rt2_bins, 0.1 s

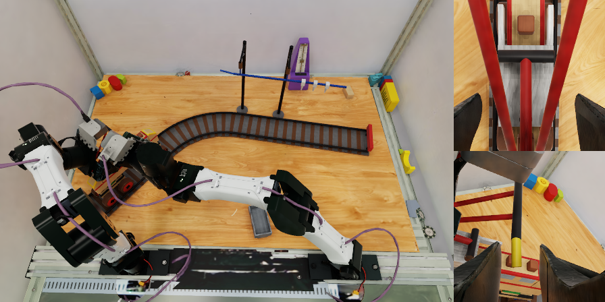R 272 315 252, 63 77 -2, 70 -56 44, 30. L 258 390 164, 58 -49 -65, -62 -78 3, 76. Camera -178 10 953, 51 3 -86, 2 -100 -2

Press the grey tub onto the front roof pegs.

0 125 125 128 128 128 128 166 123 131 133 128 128 128 32
